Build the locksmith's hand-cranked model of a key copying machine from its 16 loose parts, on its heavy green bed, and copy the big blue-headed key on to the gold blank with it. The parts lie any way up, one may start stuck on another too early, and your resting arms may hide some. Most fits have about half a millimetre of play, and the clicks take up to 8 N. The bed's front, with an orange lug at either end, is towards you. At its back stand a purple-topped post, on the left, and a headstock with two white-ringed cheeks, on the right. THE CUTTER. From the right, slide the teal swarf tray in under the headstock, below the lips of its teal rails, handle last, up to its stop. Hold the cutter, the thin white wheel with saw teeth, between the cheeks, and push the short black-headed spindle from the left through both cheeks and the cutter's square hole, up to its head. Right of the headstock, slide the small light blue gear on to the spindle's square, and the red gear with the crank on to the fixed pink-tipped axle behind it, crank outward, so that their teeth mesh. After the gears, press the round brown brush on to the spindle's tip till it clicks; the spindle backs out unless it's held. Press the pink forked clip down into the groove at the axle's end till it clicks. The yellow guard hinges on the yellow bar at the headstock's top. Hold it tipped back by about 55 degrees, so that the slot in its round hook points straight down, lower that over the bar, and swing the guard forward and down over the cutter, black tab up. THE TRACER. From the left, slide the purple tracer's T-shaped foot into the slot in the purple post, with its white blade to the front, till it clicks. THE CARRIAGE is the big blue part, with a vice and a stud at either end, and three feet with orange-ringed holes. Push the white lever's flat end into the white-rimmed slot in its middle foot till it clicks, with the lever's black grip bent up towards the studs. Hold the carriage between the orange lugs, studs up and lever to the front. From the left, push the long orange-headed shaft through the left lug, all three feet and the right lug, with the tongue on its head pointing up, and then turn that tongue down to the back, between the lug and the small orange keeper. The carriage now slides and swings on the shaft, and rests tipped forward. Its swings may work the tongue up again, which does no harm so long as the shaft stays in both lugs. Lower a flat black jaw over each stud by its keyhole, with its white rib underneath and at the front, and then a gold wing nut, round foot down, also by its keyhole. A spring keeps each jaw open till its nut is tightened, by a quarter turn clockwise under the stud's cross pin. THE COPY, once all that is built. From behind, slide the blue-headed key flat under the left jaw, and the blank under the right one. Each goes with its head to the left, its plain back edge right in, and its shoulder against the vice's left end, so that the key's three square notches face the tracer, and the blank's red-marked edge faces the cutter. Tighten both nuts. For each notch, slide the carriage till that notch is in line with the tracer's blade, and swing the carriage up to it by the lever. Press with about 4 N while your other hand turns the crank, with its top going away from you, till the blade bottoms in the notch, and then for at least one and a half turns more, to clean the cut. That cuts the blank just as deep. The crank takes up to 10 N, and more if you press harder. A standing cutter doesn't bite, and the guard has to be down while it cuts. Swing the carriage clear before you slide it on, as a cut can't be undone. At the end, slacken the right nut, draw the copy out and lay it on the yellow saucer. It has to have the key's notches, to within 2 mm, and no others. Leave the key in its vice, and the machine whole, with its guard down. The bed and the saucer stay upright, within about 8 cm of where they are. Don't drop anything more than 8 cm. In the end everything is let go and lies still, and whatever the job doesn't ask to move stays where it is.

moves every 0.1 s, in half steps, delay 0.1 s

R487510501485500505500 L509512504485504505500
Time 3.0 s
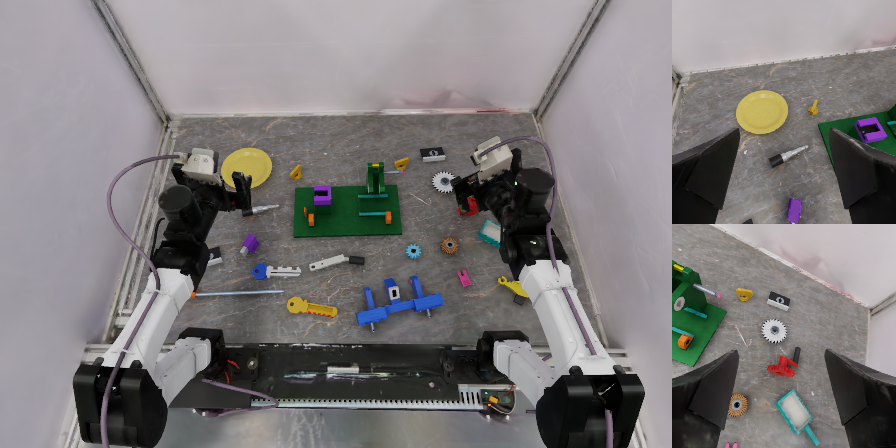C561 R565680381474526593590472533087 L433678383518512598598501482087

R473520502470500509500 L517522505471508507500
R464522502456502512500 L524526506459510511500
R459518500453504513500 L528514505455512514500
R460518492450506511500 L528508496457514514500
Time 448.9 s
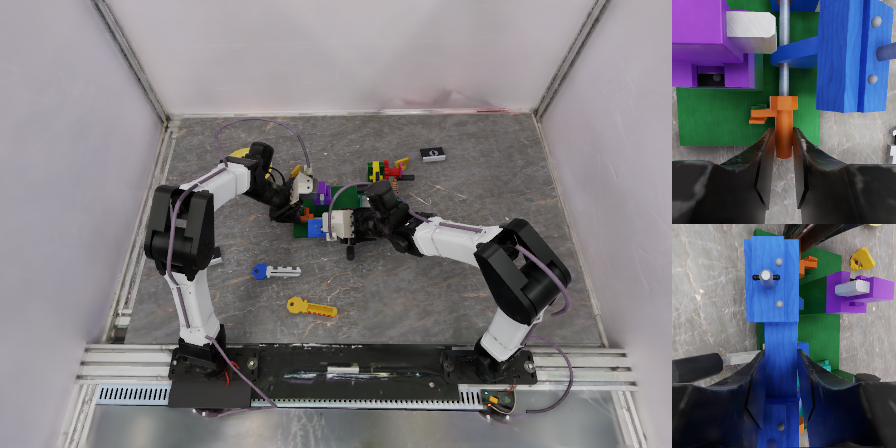C561 R495723374427560533499451587029 L468729382570571500503497400016

L504508500
L504508500
L504508500
L504508500
L504508500
L504508500
L504508500
L504508500
L504508500
L504508500
L504504500499502497517
L504500500502502501517
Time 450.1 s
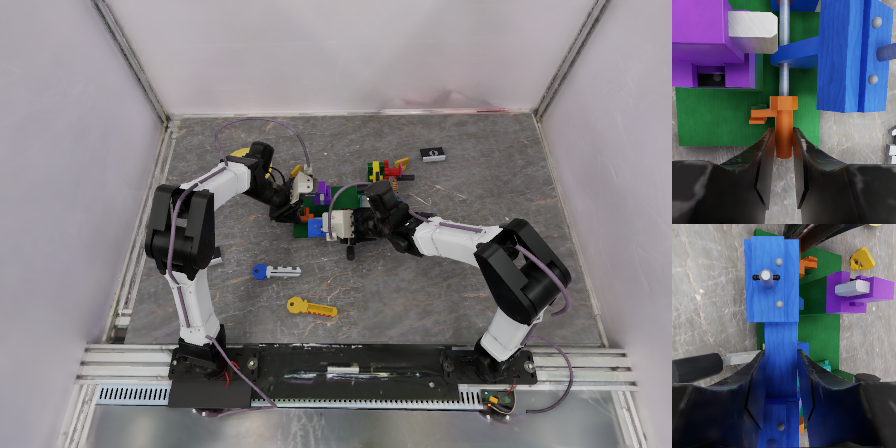C561 R495723374427560533499451587029 L468729382570571499503496400017

L504500500502502501516
L497494501
L495494502
L495494502
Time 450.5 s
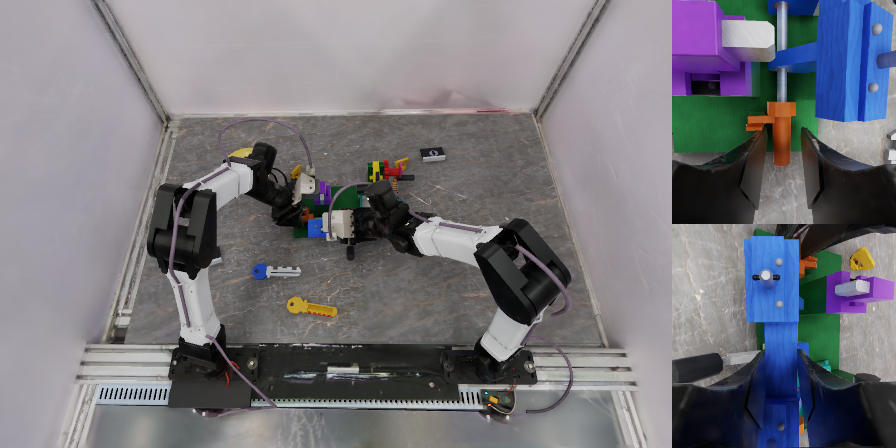C561 R495723374427560533499451587029 L469730382570571498503495400032

L495494502
L495494502
L495494502
L495494502
L495494502
L495494502
L495494502
L495494502
L495494502
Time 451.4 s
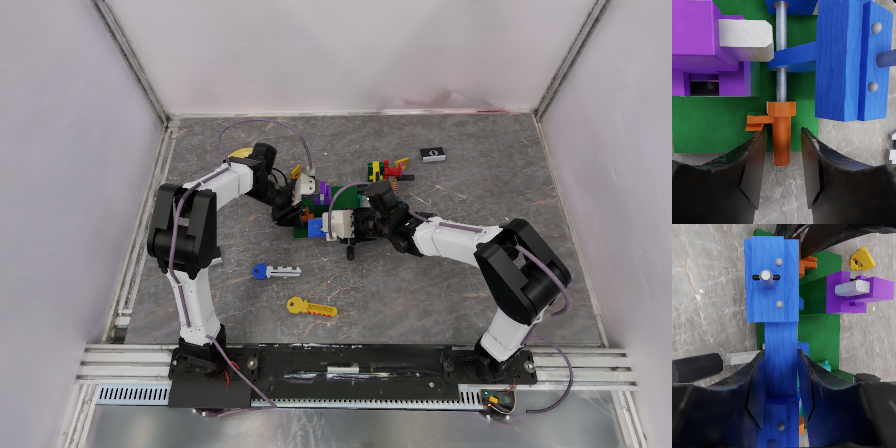C561 R495723374427560533499451587029 L469731382570571498502496400032

R500500500500500500517 L495494502
R500500500500500500517 L497494503
R500500500500500500517
hold
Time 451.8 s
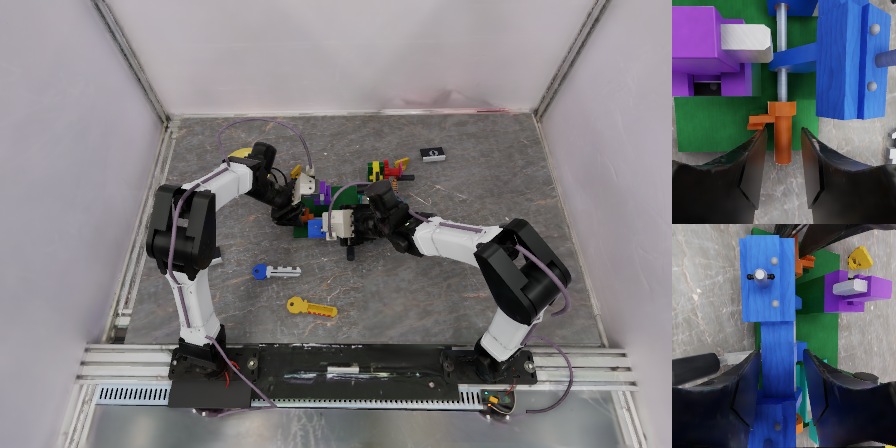C561 R495723375427560534500450587044 L469730382570571499501497400032

R500504496
R500504496
R500504496
R502504496
R502504496
R500502496
R500502496
R500504496
R500504496
R500504496
R500502496
hold
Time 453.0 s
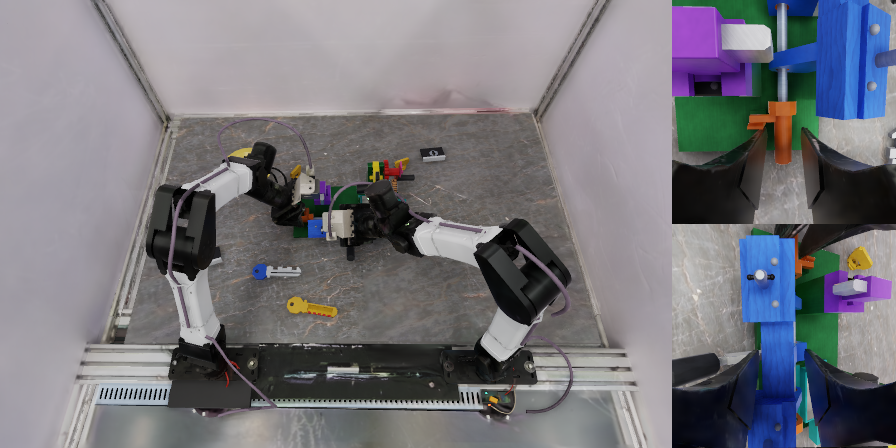C561 R495723374427559534500450587046 L469730382570571499501497400032

hold
R509482489 L494478499500500500540
R516462478496500498500 L486456498499500502540
R534438482494506504500 L472442499496494505540
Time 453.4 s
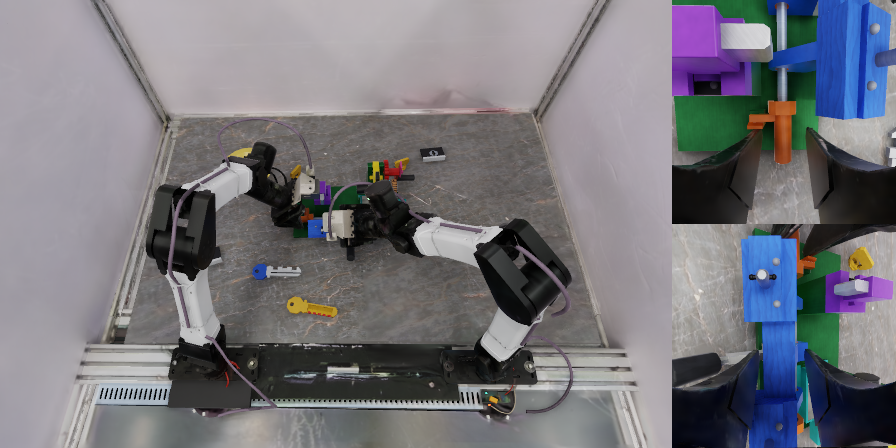C561 R496723374427560533499451587046 L469729382570572498501496400056

R545422491491510507500 L460436503495486507515
R545434497490512509500 L456448501492484508511
R557446513482518512500 L452472495487478510500
R560448523478522517500 L454492491482474512500
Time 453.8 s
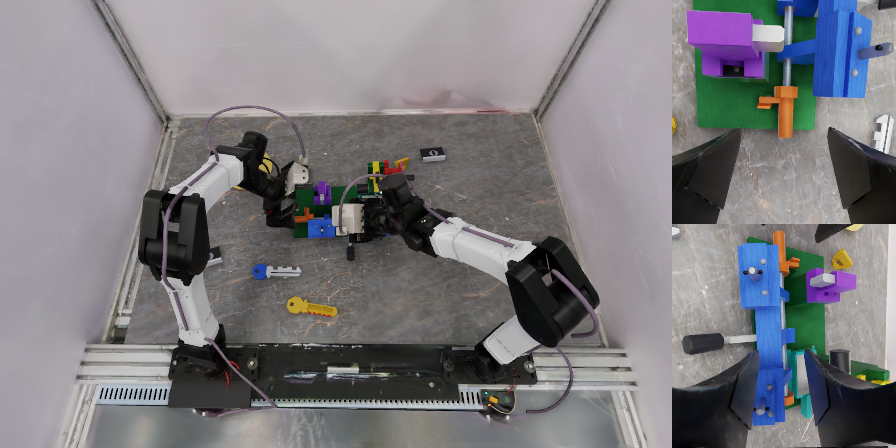C561 R501712372426557535503451587046 L464721383568573502506497400085

R563440531476524520500 L452502490479470513500
R563428531479526524500 L449502492481466514500
R563422527482524527500 L449502492481466514500
R563424520482524527500 L450504490481466514500
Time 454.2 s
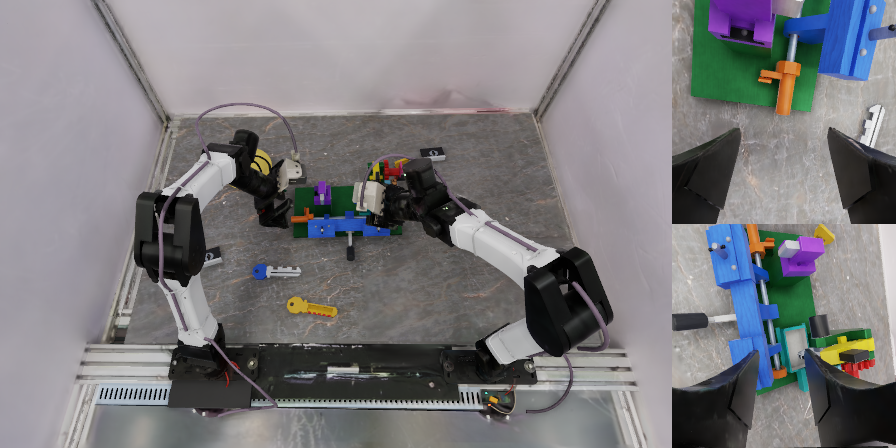C561 R511705376426554539518459590046 L458720383563577504519490402085

R567428517481524529500 L450508485479464515500
R569432516481524529500 L448512480477462514500
R564438512481522529500 L450512479479464515500
R571456511482524532500 L447512475479462515500
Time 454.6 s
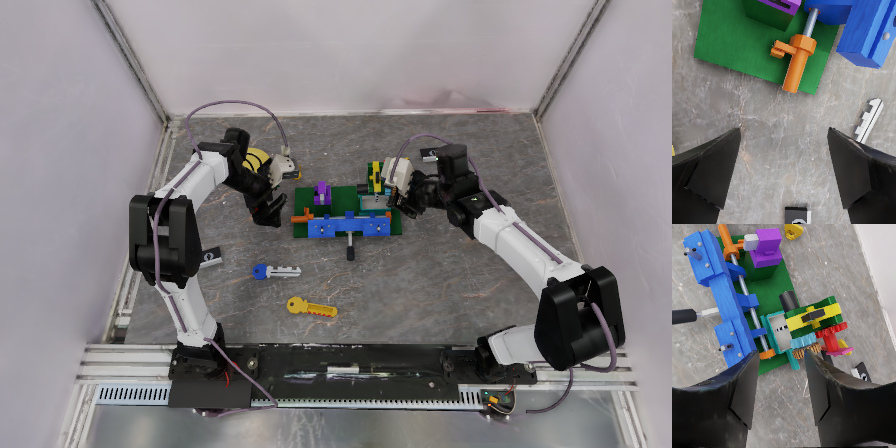C561 R522696380425548546534468589046 L452720383558581508534485407085

R577470509481524533500 L446514473477460514500
R565482506484520528500 L454516474477464512500
R567500500485520531500 L453516473477462512500
R565508500487520531500 L451516473477460512500
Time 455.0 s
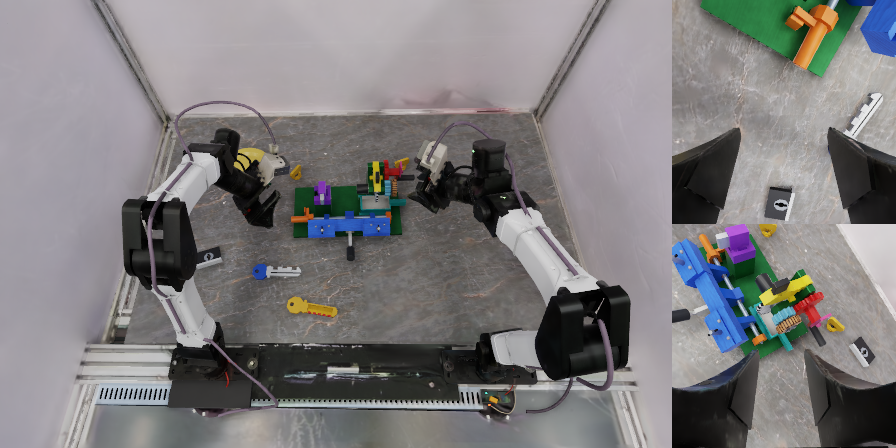C561 R535692381426541552549480585046 L446720381551585511550481415085

R562508498490518528500 L455514472480464511500
R561500500493518527500 L449512472479460513500
R553492499495516526500 L447512471479456515500
R549494497495516526500 L441514464476450516500
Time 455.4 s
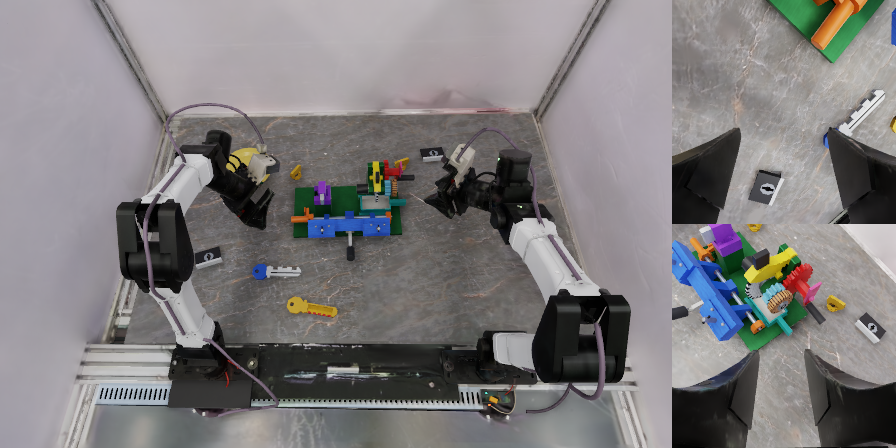C561 R545695380427536558559492580046 L440720380544589513564479426085

R547496496496514524500 L438514463475446518500
R527494498499508517500 L438514461475446518500
R513492501502504512500 L440512462477446518500
R503488503501500507500 L441512460478444517500
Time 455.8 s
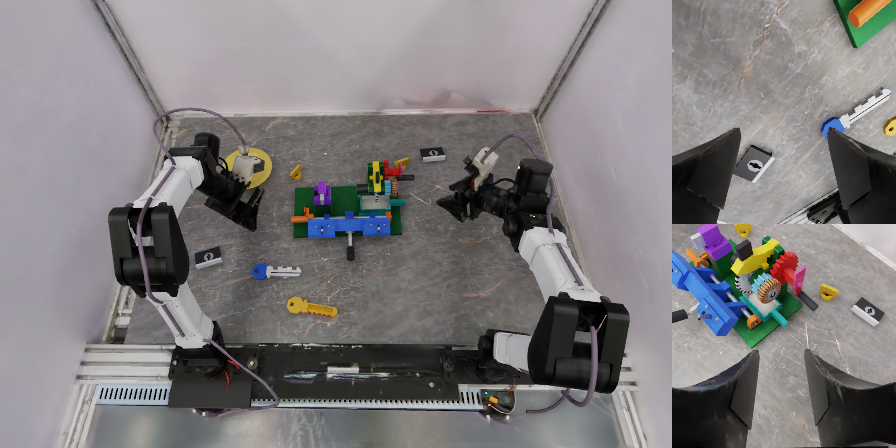C561 R552696379428531562565500576046 L431721377535593514580479445085

R503490503 L441512460478444517500
R503492503 L442512458480442517500
R505494504 L442512458480442517500
R506494507 L444512457480442517500
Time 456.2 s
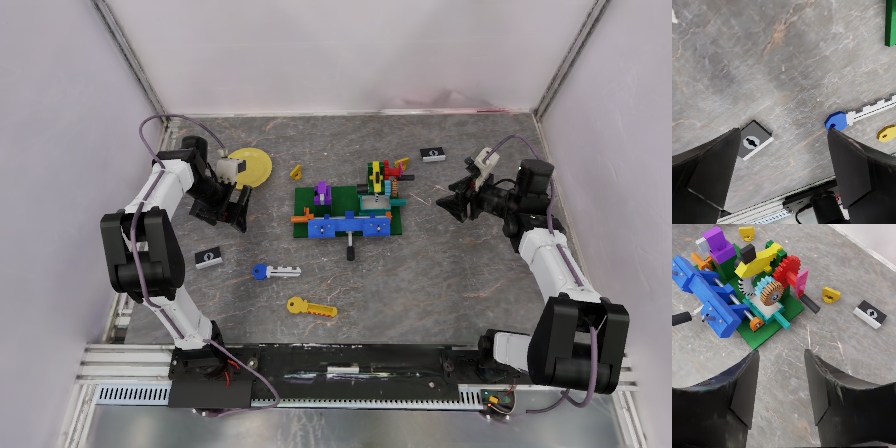C561 R551695379427530562565501576046 L423721374524596515593482468085

R504494506 L444510459481442518500
R502496505 L444510457481444518500
R500498504 L446512453481444518500
R501498503 L446510453483444519500
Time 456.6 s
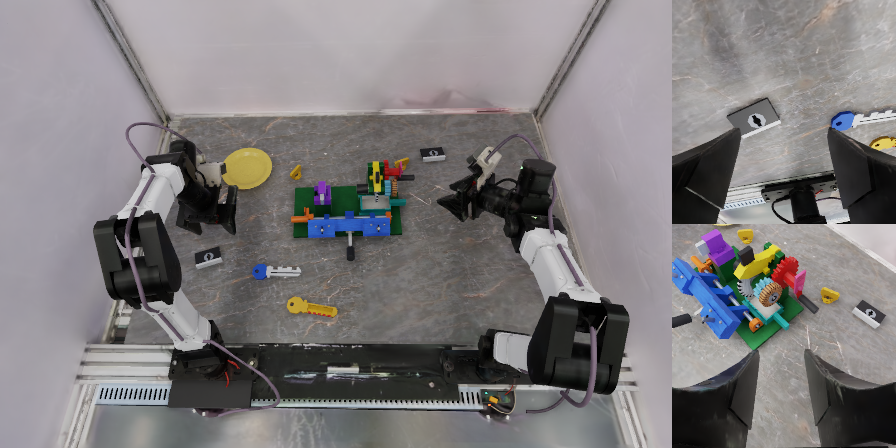C561 R552695379427529562565502576046 L416720370513598514599488493085

L450510455484444517500
L462510462487458514500
L469518465488464512500
L475524468489470511500
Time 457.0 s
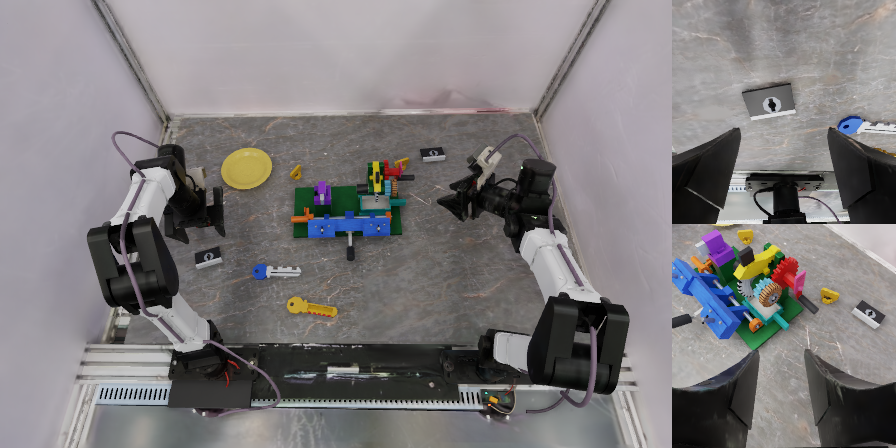C561 R552695379427529562565502576046 L409720367504599512599494516085

L477528468490472509500
L480524474492478508500
L486524481495484507500
L492524488498490506500
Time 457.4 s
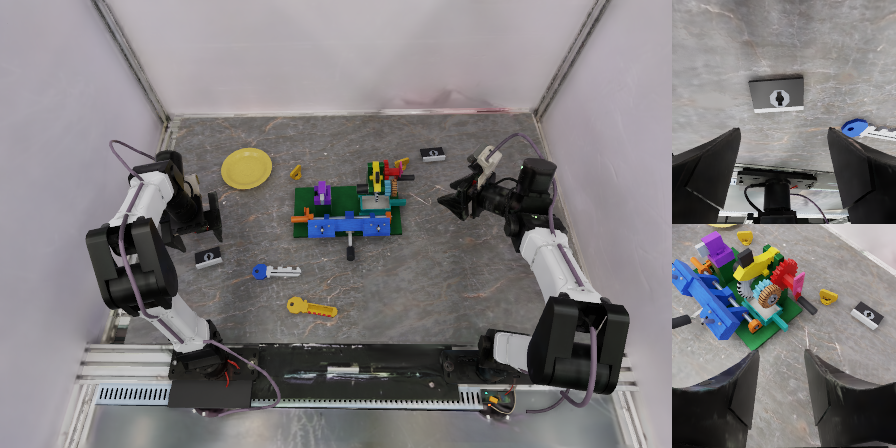C561 R552694379427528562566501576046 L407722363501600508597497526085

L493526491498494506500
L496530490498496504500
L495528491
L497524492
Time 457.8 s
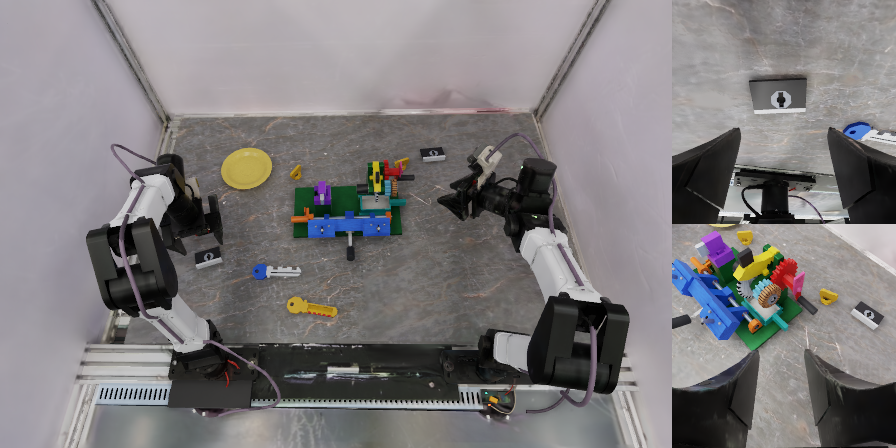C561 R552694379427529562566502576046 L407724362500600507596498528085

L495518496
L495514496
L496514494
L496514494
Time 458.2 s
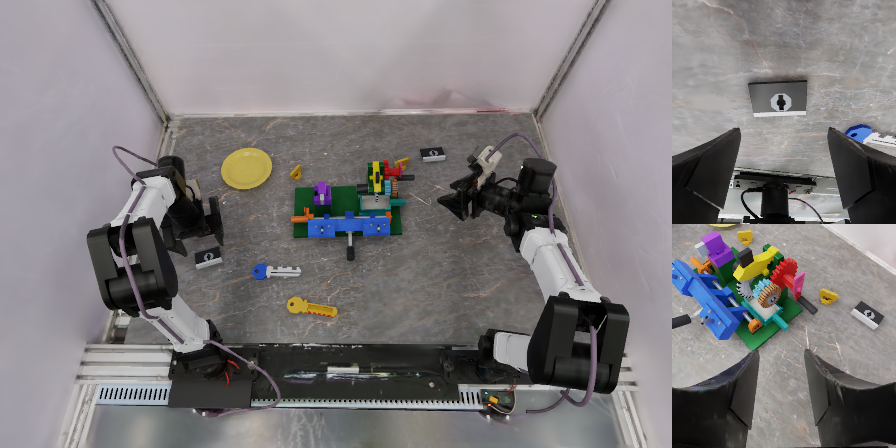C561 R552694379427529562566502576046 L407725362500600508596498528085

L497514492
L496512494
L495506496
L496502500
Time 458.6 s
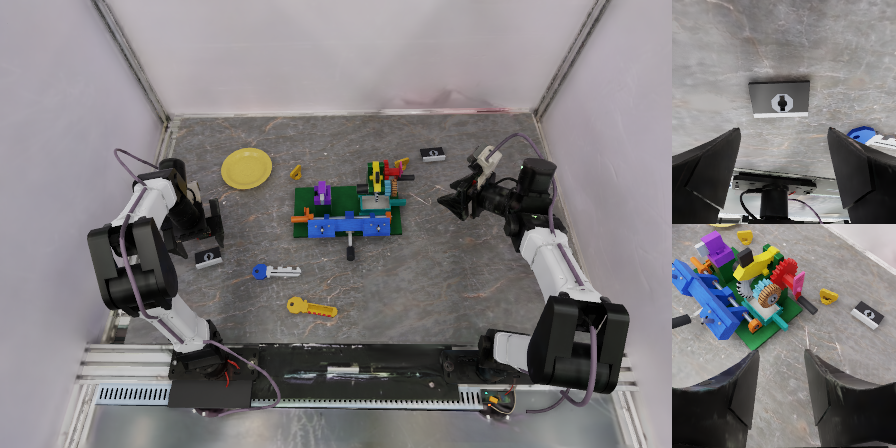C561 R552694379427529562566502576046 L407727361499600507596499529085

hold
hold
hold
hold
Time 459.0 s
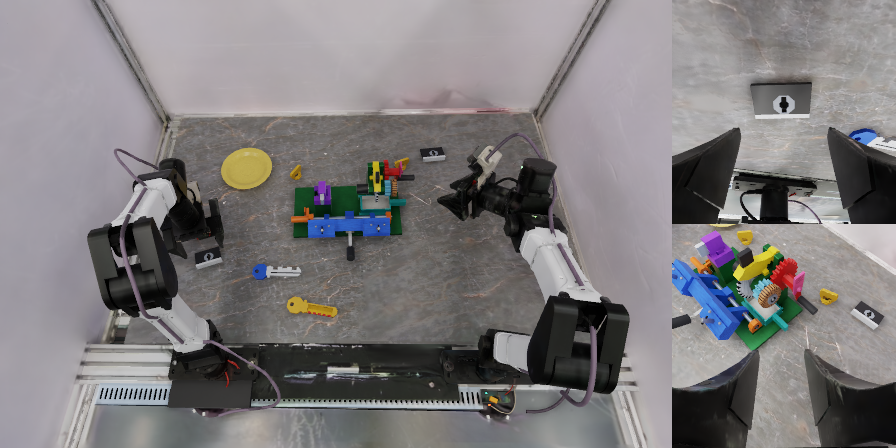C561 R552694379427529562566502576046 L407727361498600507596500529085

L498518495500498500500
L497532492499496502500
L496542490499494502500
L495530496
L495528502
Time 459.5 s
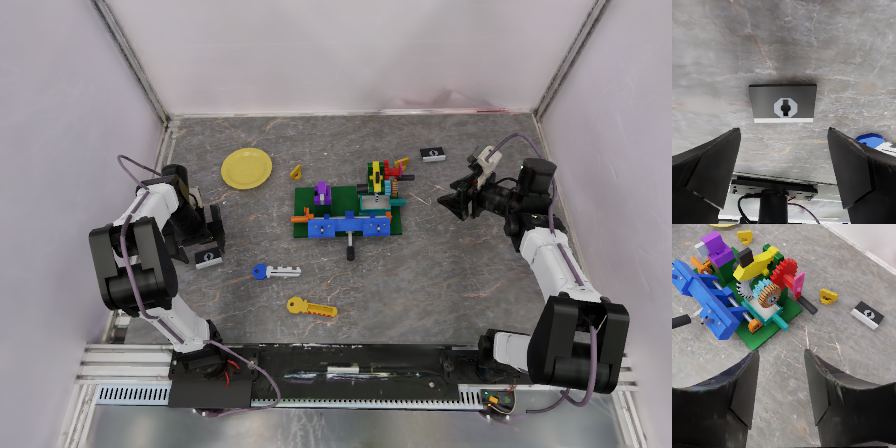C561 R552694379427529562566502576046 L407731359498600506595500530085

L497526503
L498528499
L499524497
L499524497
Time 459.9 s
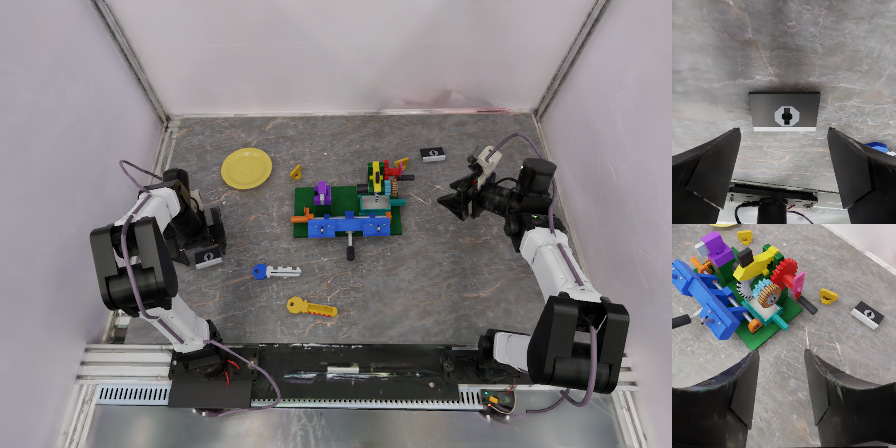C561 R552694379427529562566502576046 L407733359497600508595501531085

L500526496
L503528493
L503526493
L502520496
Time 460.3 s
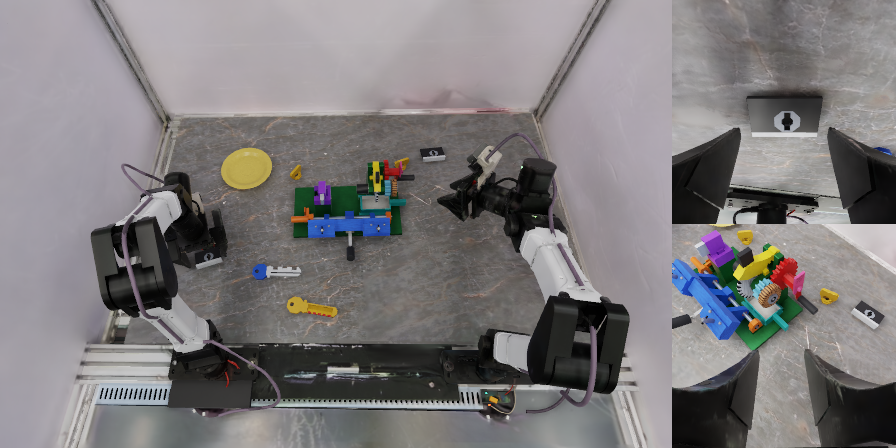C561 R552694379427529562566502576046 L407735359497600508595500531085

L501516498
L501514498
L502514496
L502514496
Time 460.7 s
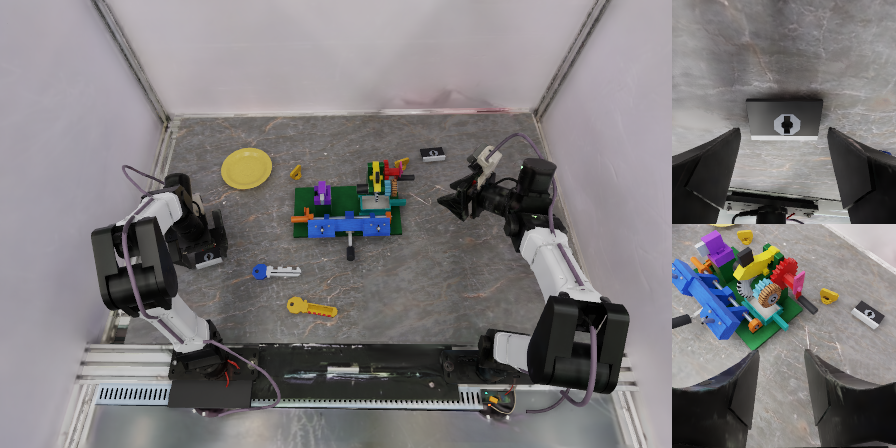C561 R552694379427529562566502576046 L407736359497600509595500532085

L502512496
L502510496
L501506498
hold
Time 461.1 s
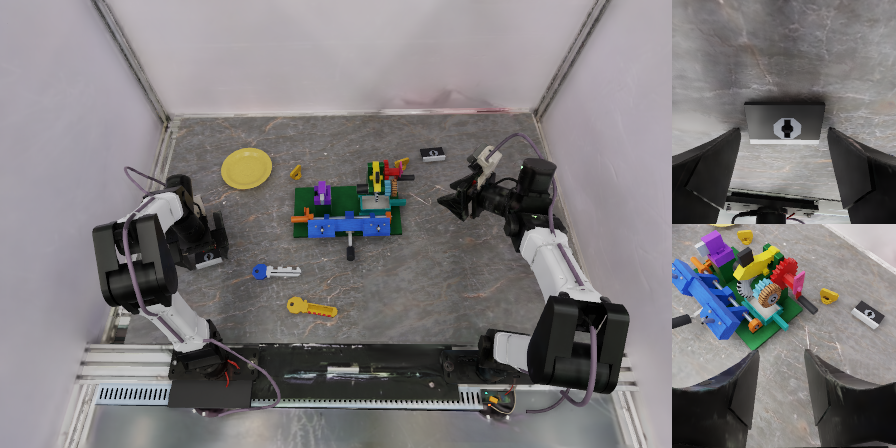C561 R552694379427529562566502576046 L407738358497600507595501532085

hold
hold
L500500500500500500460
L500500500500500500460
L500500500500500500460
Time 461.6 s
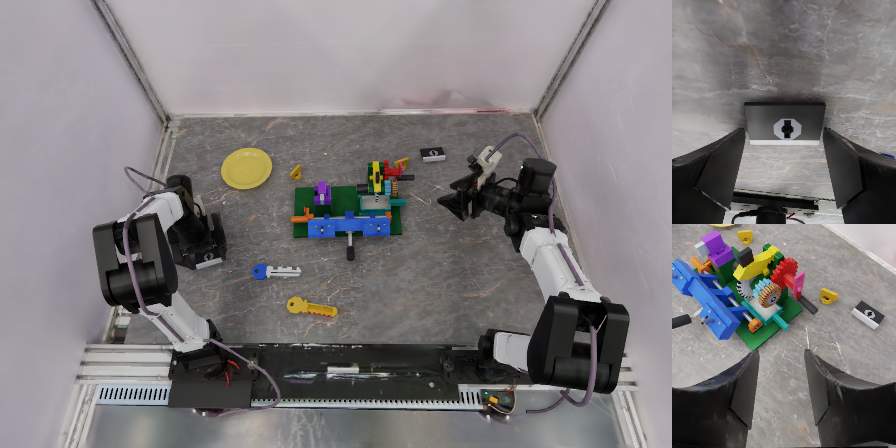C561 R552694379427529562566502576046 L407738358497600507595501532070

L500500500500502500460
L500500500500500500460
L500500500500500500460
hold
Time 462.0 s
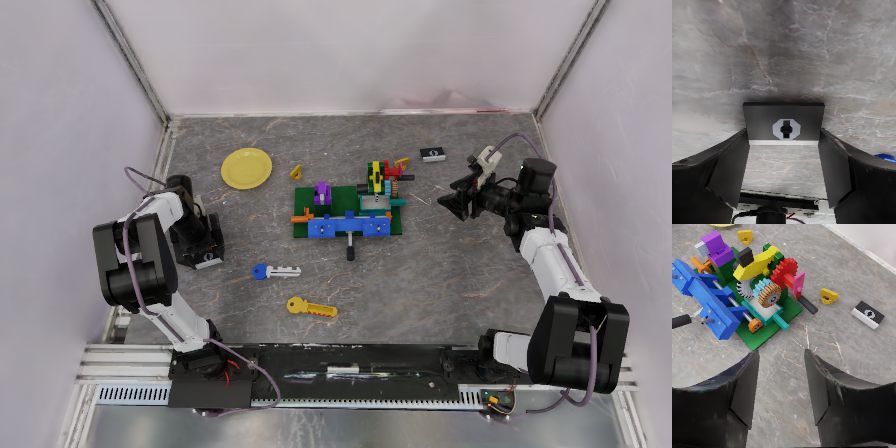C561 R552694379427529562566502576046 L407738358497600507595501532065

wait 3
L501476498
L502452494498502499490
L518428510502504505490
L531406530510506513490
L551410548522510520490
L572426550527512522490
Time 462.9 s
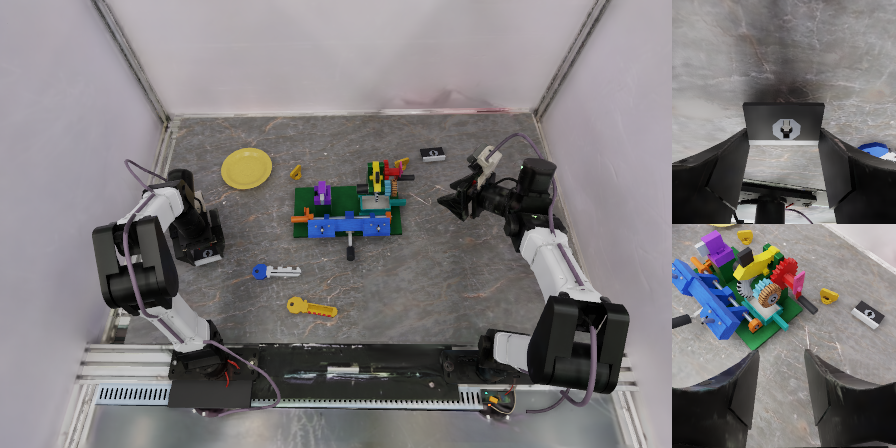C561 R552694379427529562566502576046 L409732360494600507595503530065

L575446543527510524490
L574454540528508521490
L573456538531506520490
L575450543537504516490
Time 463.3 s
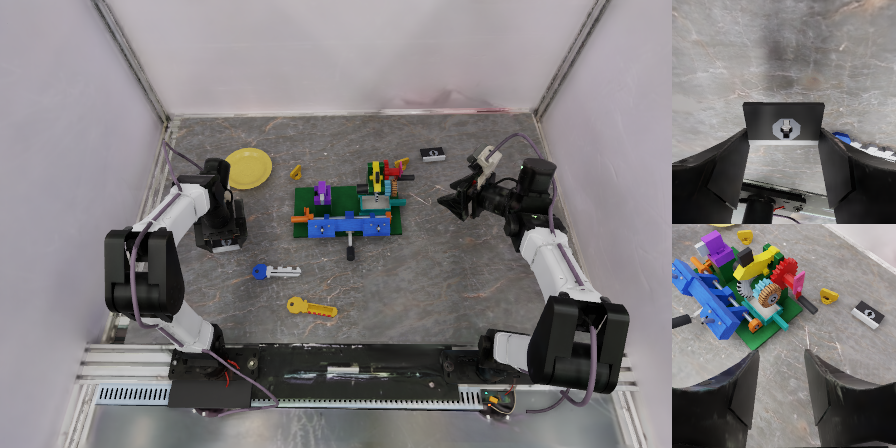C561 R552694379427529562566502576046 L422727364486598516597511520065

L553454540532500511490
L556454537534500508490
L559452534536500507490
L578446535541504506490
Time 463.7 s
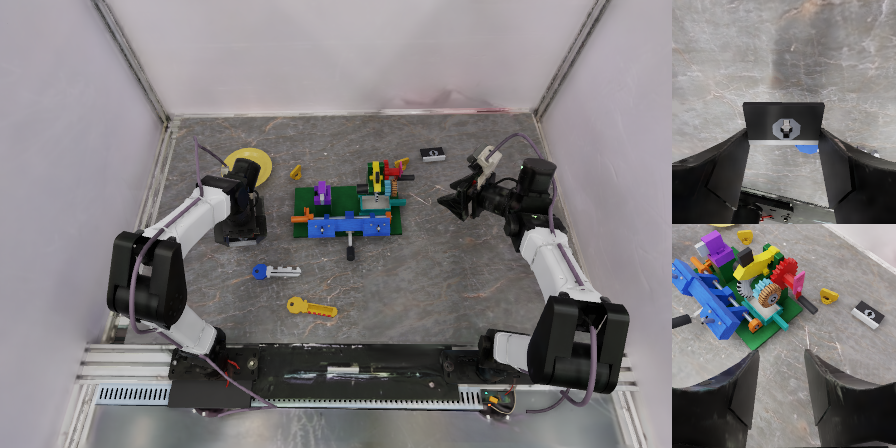C561 R552694379427529562566502576046 L432724366481595526598515517065

L565450530536504502490
L564450527536502498490
L564448523536500496490
L578444520540504497490
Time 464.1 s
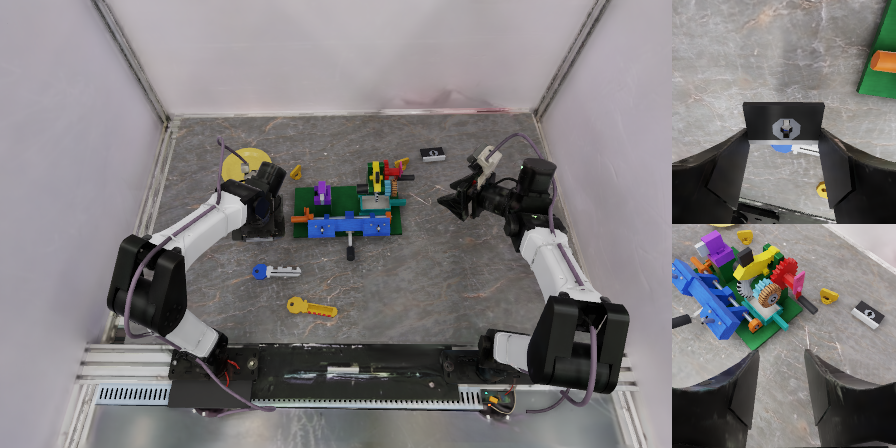C561 R552694379427529562566502576046 L443721367481591538598515513065

L569450516535504495490
L566448513535502493490
L563446510534500491490
L576442504539502490490
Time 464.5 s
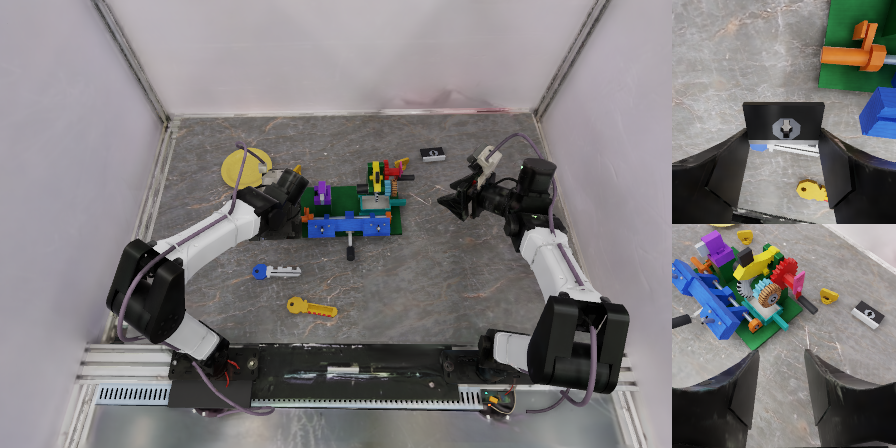C561 R552694379427529562566502576046 L454717367484586548599513510065

L566448504533504490490
L565448501531502487490
L562446498533500484490
L576440491536502483490
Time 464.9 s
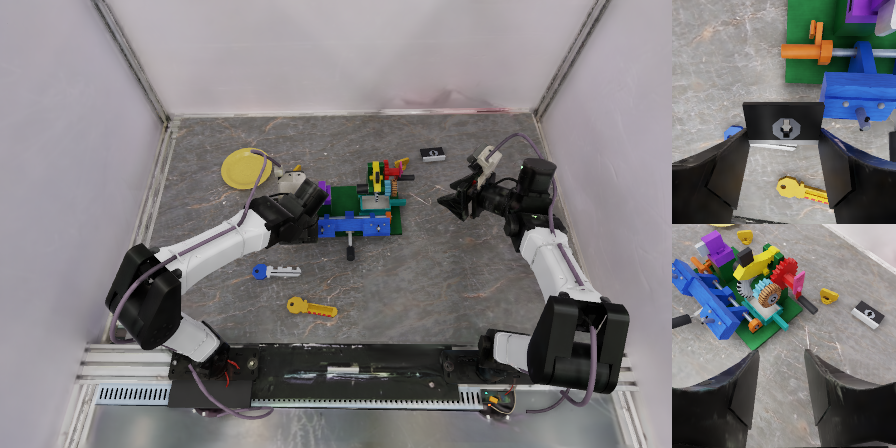C561 R552694379427529562566502576046 L464714365489581558599509506065

L564446492531502483490
L560456493528502486490
L554464497525498487490
L556468496524500489490
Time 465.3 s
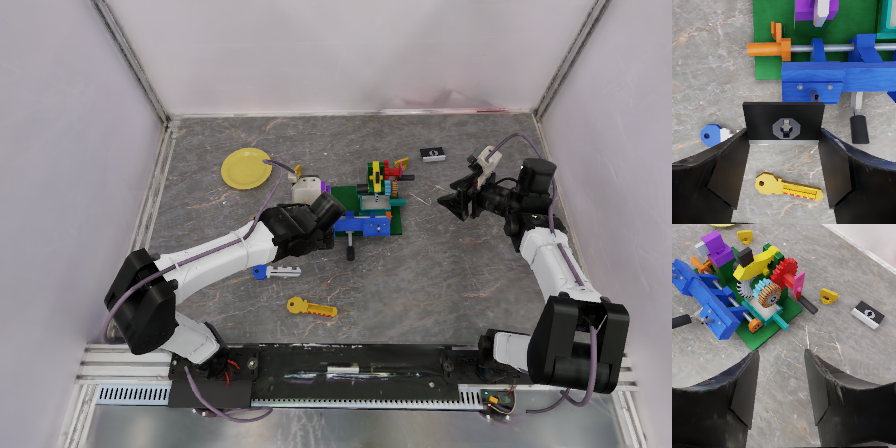C561 R552694379427529562566502576046 L474710361496575566600504502065

L547472496520500489490
L528488512514496493490
L513502525510494498490
L510510528507494499490
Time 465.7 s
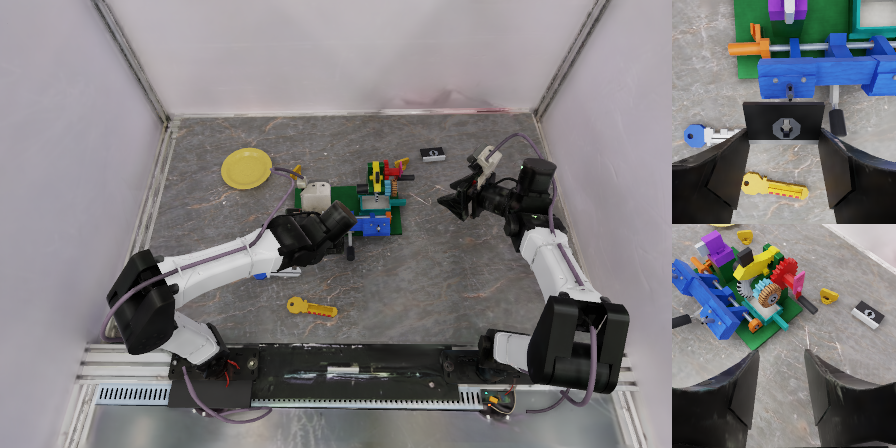C561 R552694379427529562566502576046 L480709359500572569600501499065

L509510525507496499490
L505500524508496497490
L501498522508496497490
L500502522507496499490
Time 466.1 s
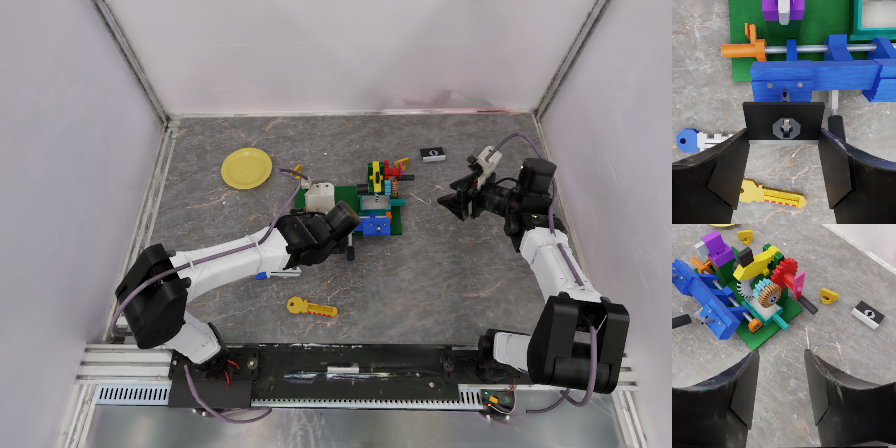C561 R552694379427529562566502576046 L482711361499572569600501500065

L498508521506498501490
L498512521506498501490
L498508521506498501490
L498500519506500501490
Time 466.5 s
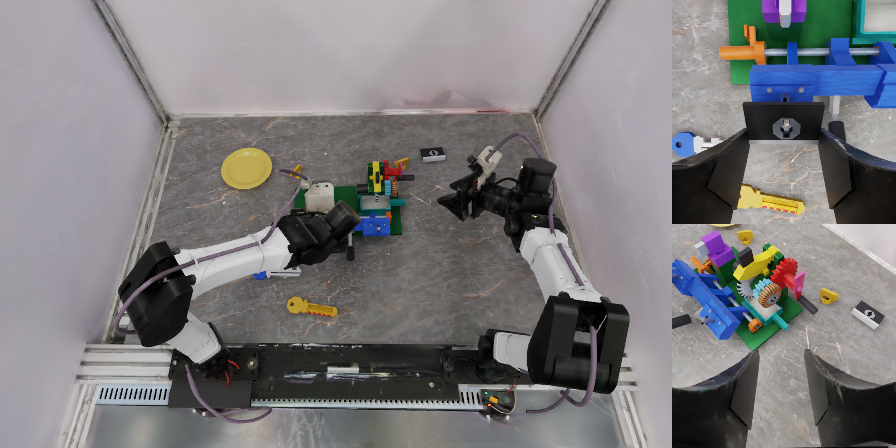C561 R552694379427529562566502576046 L482714362499572569600501501065

L500494515506500501490
L499492513506500501490
L498492510
L497492512
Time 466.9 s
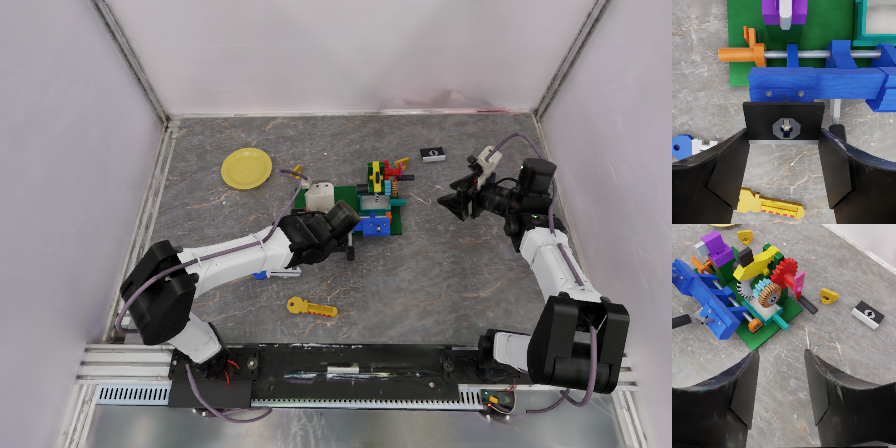C561 R552694379427529562566502576046 L482714363499572570600500502065

L498494510
L496494509
L498496506
L497498503
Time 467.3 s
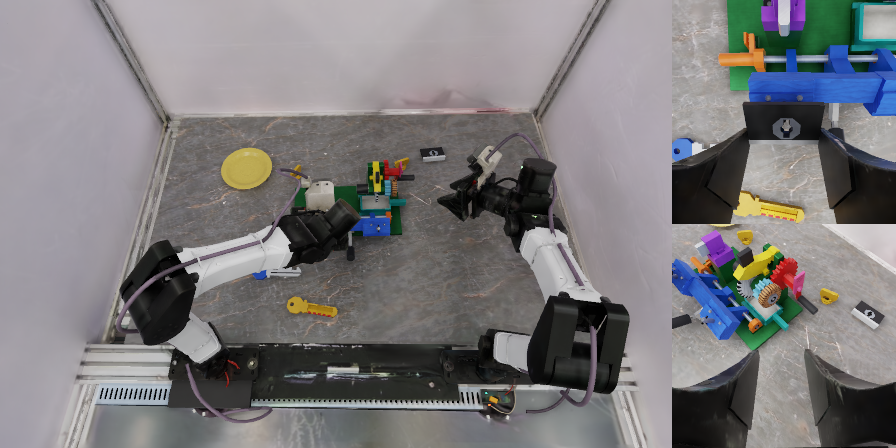C561 R552694379427529562566502576046 L482714364499571571600500501065

hold
hold
hold
hold
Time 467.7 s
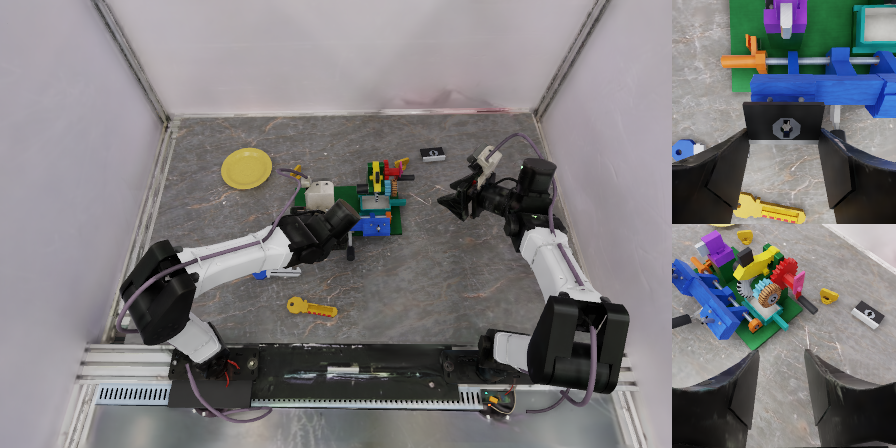C561 R552694379427529562566502576046 L481714364498570571600501502065

hold
L500500500
L498500504503500499490
L499502502
hold
L502496501
L503494503
L502494501
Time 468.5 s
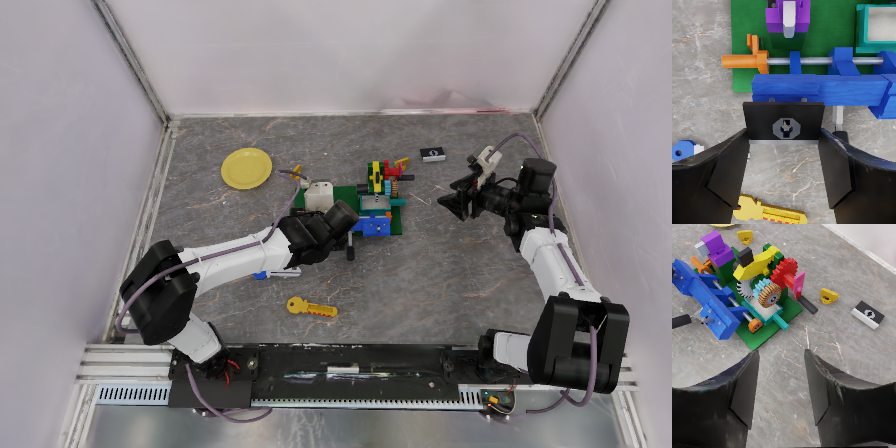C561 R552694379427529562566502576046 L481714364498570572600501502065

L502494501
L500496500
L500496500
L500496500
L500496500
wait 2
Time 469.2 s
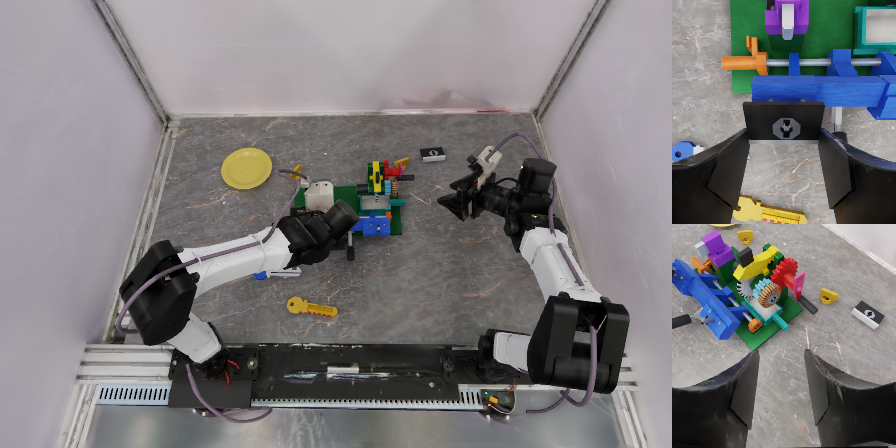C561 R552694379427529562566502576046 L481714364498569572600501502065

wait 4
L500502500
L501504503
L500506504
L500508504
L500510504
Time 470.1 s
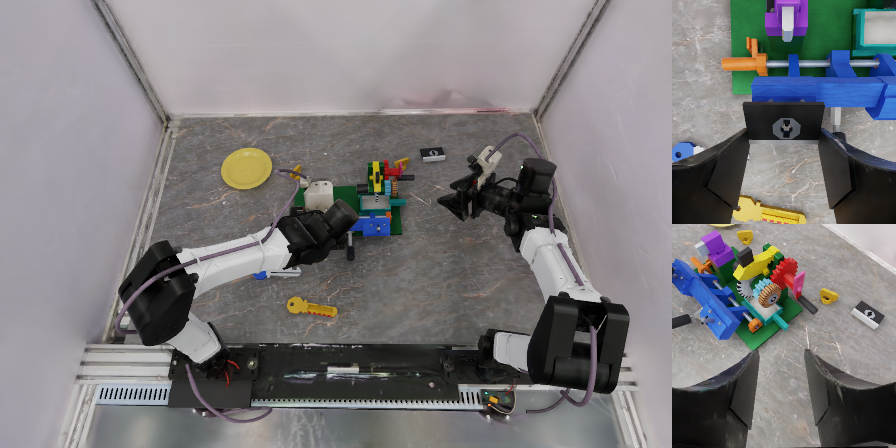C561 R552694379427529562566502576046 L481714365498569572600500502065

L500512504
L502514505
L502516505
L502518505
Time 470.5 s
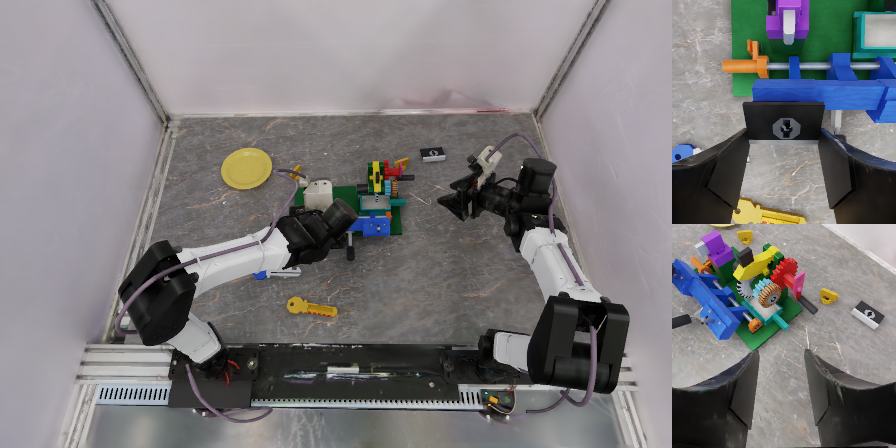C561 R552694379427529562566502576046 L481714365499568573600500502065

L502520505
L502520505
L503518503
L504518502
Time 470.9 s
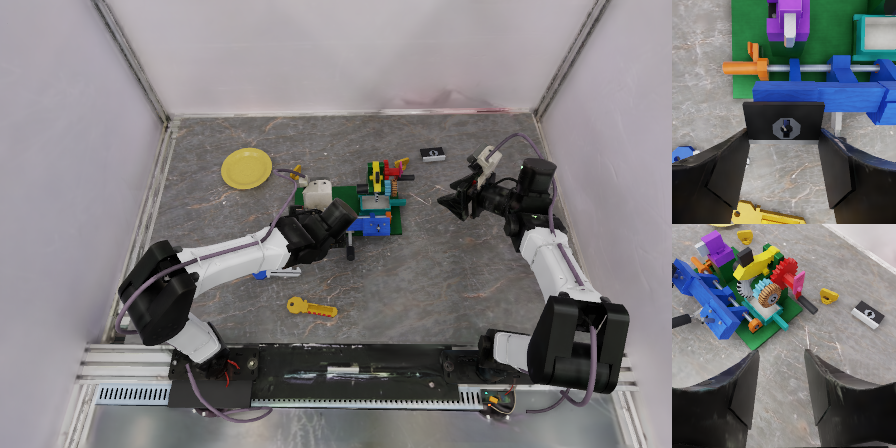C561 R552694379427529562566502576046 L481714366499568573600500502065

L504518502
L504520502
L504518502
L504518502
L504518502
L504518502
L504518502
L504518502
L504518502
L504518502
L504512495494500499490
L505504489493500501490
L505496487493500501490
L504490484493500501490
L504490484493500501490
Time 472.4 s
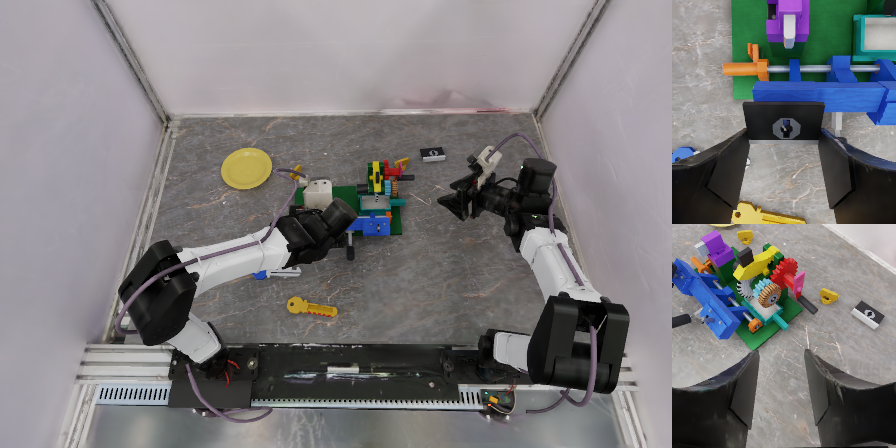C561 R552694379427529562566502576046 L481714366499568573600500502065

L505490487494500499490
L507488490
L508486492
L510486491
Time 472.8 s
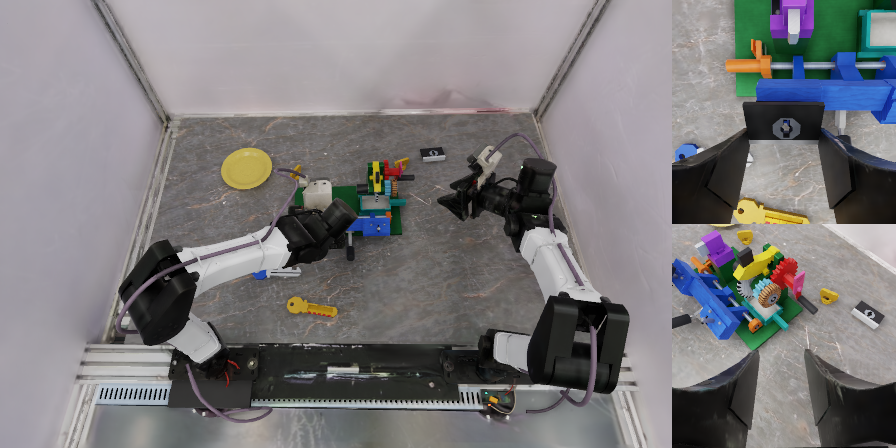C561 R552694379427529562566502576046 L480714365497569572600502502065

L510486491
L511488494
L510492496
L508496497
